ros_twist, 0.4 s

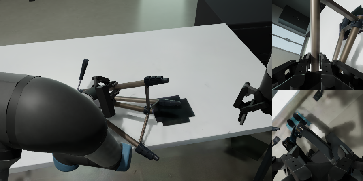R 331 -246 314, 2 1 -100, -67 -74 -2, 85. L 713 47 162, 74 -61 -28, -48 -19 -86, 19. Camera -65 107 804, 75 -13 -64, -17 -99 0

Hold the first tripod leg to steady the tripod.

right_twist: {linear: {x: 0.000, y: 0.000, z: 0.000}, angular: {x: 0.00, y: 0.00, z: 0.00}}
right_gripper: {position: 0.085}
left_twist: {linear: {x: 0.000, y: 0.003, z: 0.060}, angular: {x: 0.16, y: -0.12, z: -0.09}}
left_gripper: {position: 0.000}
